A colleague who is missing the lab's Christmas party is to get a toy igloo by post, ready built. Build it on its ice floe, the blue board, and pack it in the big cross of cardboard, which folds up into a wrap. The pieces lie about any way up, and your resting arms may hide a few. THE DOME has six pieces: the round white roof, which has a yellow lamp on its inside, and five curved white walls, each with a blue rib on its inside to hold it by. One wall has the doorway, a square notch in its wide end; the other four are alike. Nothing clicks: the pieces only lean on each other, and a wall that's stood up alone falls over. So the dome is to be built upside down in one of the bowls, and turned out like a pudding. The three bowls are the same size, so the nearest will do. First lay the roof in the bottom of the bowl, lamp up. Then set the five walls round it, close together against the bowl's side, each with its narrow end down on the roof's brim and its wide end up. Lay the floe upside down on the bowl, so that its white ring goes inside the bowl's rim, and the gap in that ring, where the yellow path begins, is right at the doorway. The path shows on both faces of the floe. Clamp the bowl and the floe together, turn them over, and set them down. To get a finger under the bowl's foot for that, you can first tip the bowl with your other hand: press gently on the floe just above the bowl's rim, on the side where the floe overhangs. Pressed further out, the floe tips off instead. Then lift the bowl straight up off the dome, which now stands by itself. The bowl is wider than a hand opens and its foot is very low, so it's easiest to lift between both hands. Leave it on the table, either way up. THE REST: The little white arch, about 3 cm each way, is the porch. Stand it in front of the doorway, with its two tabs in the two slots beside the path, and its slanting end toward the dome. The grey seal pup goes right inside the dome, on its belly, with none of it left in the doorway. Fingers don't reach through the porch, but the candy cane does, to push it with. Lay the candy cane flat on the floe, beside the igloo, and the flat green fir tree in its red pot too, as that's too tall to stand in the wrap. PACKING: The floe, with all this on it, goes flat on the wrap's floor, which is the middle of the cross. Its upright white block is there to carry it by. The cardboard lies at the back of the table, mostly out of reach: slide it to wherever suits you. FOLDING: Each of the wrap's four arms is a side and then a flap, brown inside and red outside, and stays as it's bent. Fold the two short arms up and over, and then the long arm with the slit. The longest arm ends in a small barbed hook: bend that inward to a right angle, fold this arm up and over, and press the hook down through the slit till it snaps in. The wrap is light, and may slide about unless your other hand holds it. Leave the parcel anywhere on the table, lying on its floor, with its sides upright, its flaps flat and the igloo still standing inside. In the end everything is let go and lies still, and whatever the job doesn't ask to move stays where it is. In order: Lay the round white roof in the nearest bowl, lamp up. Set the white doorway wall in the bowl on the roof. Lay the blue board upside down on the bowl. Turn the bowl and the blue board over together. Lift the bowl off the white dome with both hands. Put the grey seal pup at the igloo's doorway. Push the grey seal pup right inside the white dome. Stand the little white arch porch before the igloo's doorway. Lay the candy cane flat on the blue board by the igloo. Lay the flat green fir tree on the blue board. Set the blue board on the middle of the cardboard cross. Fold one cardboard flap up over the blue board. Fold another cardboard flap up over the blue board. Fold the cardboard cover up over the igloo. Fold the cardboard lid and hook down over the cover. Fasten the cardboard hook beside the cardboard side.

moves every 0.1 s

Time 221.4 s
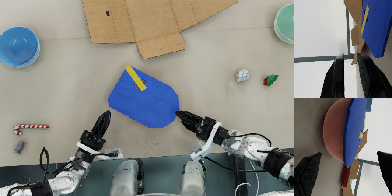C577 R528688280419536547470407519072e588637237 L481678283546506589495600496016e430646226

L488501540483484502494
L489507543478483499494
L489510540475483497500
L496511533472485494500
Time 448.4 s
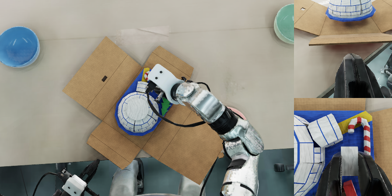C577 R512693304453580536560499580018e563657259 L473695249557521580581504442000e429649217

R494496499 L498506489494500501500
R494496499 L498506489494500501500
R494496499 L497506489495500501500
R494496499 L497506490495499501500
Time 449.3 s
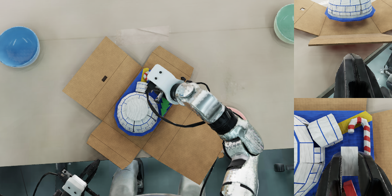C577 R511693304452580536559499581018e562657259 L473695249557521580581503441000e429649217

R496497500 L497505490495499501500
R497497500 L498506489495500501500
R498497501 L498506489494500501500
R498498501 L498506489494500501500
R498498500 L498506489494500501500
R498498500 L497506489495500501500
L497506490495500501500
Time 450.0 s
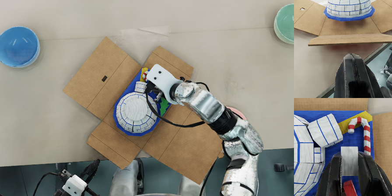C577 R511693304451580536559500581018e562657259 L473695249557521580581504442000e429649217

R498505500 L497506490495500501500
R498511500 L498506489494499501500
R498511500 L498505489494499501500
R500513500 L498505489494500501500
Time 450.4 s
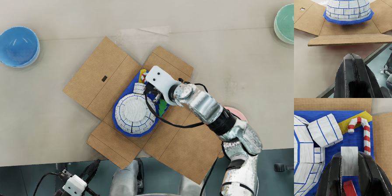C577 R510695304450579535558501581018e562658259 L473695249557521580581503442000e429649217

R501512501 L497506489495500501500
R501511500 L497506490495500501500
R501509500 L497506490495500501500
R501508500 L498506489494500501500
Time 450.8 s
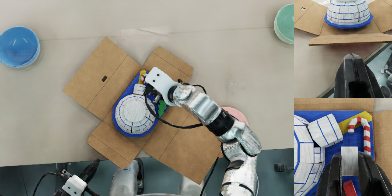C577 R509698304450579536558501581018e562659258 L473695249557521580581504442000e429649217

R501509500 L498506489494499501500
R501509500 L498506489495499501500
R501509500 L497506490495500501500
R502508500 L497506489495500501500
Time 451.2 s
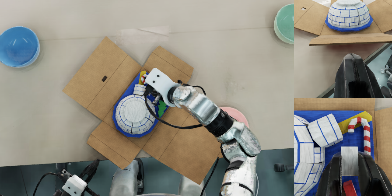C577 R509700304450579536559501581018e562660258 L472695250556521580581504442000e429649217

R501506500 L498506489494500500500
R501504500 L498506489494500500500
R501504500 L498506489494500501500
R501503500 L498506489495500501500
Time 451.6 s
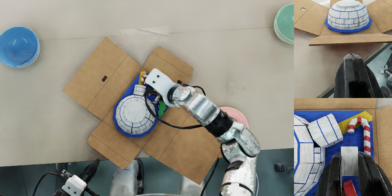C577 R509700304450579536559501581018e562660258 L473695249557521580581504442000e429649217

R501503500 L498506490495500501500
R501503499 L498506490495500501500
R501503500 L498506489494500501500
R501503500 L498506489494499501500
R501503500 L498506489495499501500
R501502500 L498506490495500501500
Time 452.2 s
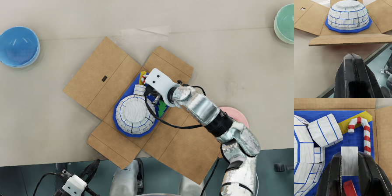C577 R510700304450579536559500581018e562660258 L473695250556521580581503442000e429649217

R501503499 L498506489495500501500
R501502499 L498506489494500501500
R501502499 L498506489494500501500
R501502499 L498506489494500501500
L498506489495500501500
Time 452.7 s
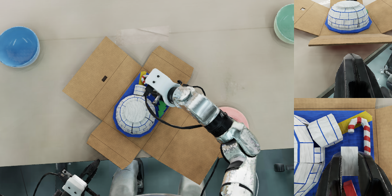C577 R510701304450579536559500581018e562660258 L473695249556521580581503442000e429649217

L497506490495500501500
L497506489495500501500
R501502500 L497506489494500501500
R501502500 L498506489494500501500
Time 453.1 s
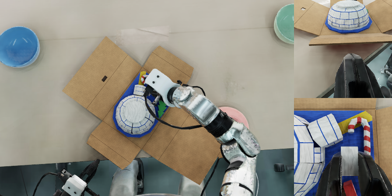C577 R509701304450579536558500581018e562661257 L473695249557521580581504442000e429649217

R501502500 L498506489494500501500
R501502500 L498505490495500501500
R501502500 L497506490495499501500
R501502499 L497506490495499501500
L497506490495500501500
L498506489494500501500
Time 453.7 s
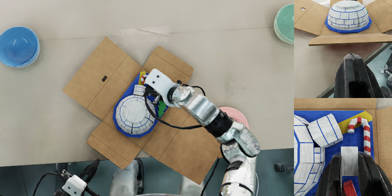C577 R509701304450579536558500581018e562661257 L473695249556521580581504442000e429649217

L498506489494500501500
L498506490495500501500
L497506490495500501500
L497506490495500501500
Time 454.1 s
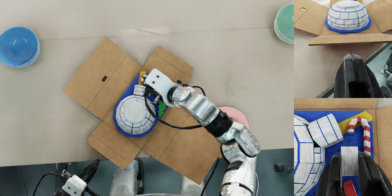C577 R509701304450579536558500581018e562661257 L473695249557521580581504442000e429649217

L498506489495499501500
L498506489495499501500
L498506489494500501500
L499505489495501500500
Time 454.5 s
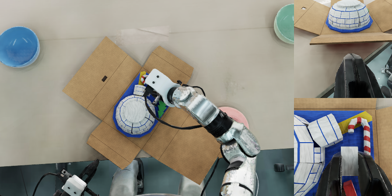C577 R509701304450579536558500581018e562661257 L472695249556521580581504442000e429649217

L499505489495500500500
L498505490495500500500
L499506489494500500500
L499506489494500500500
L501510490494500501500
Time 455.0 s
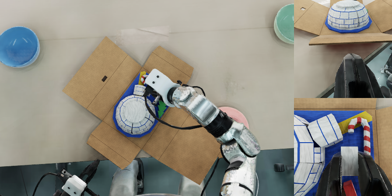C577 R509701304450579536558500581018e562661257 L473695249557521580581503442000e429649217

L503514490495500501500
L505515492495500501500
L505515494495500501500
L505511499495499502500
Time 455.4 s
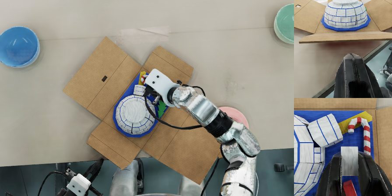C577 R509701304450579536558500581018e562661257 L475697250557520580581503441000e430652218

L506510502495499502500
L507505501494500501500
L507503500493501501500
L505498497493502502500
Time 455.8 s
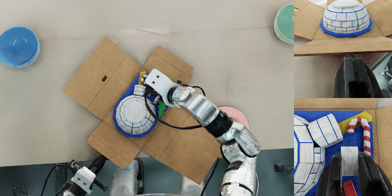C577 R509701304450579536558500581018e562661257 L478697255557521579580504441000e430651220

L503495496493502502500
L503492497493503502500
L504492497493503501500
L505492498492503502500
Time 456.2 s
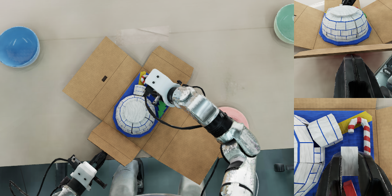C577 R509701304450579536558500581018e562661257 L480692257560525576578505437000e429645220

L506493498492504502500
L506493499492504502500
L507494500493504501500
L507495501493504501500
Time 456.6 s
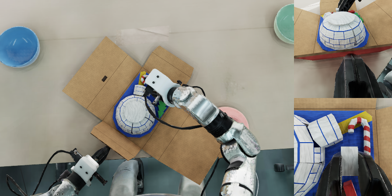C577 R509701304450579536558500581018e562661257 L482688259564529571574505433000e429639220

L508495503493504501500
L508495504494504501500
L508496505494503501500
L504499501495502501500
